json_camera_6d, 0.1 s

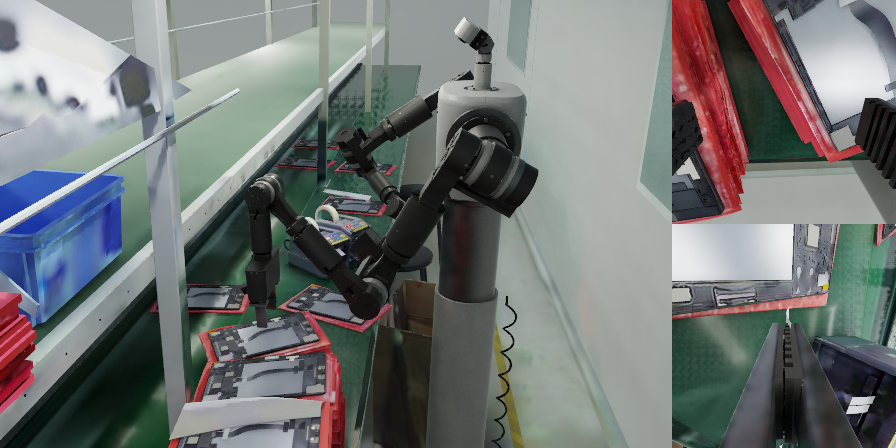R 57 151 2065, -61 59 53, -66 -75 8, 0. L -160 206 1543, 3 94 35, 15 -35 92, 80. Camera 930, 0 -94 -34
{"right": {"position": [0.057, 0.151, 2.065], "rotation": [-0.446, 0.306, -0.841, -0.659, -0.748, 0.077], "gripper": 0.000}, "left": {"position": [-0.160, 0.206, 1.543], "rotation": [-0.988, -0.022, 0.150, 0.149, -0.351, 0.924], "gripper": 0.080}}

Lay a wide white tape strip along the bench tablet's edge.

{"right": {"position": [0.057, 0.151, 2.065], "rotation": [-0.446, 0.306, -0.841, -0.659, -0.748, 0.078], "gripper": 0.000}, "left": {"position": [-0.160, 0.206, 1.543], "rotation": [-0.988, -0.023, 0.151, 0.149, -0.351, 0.924], "gripper": 0.080}}
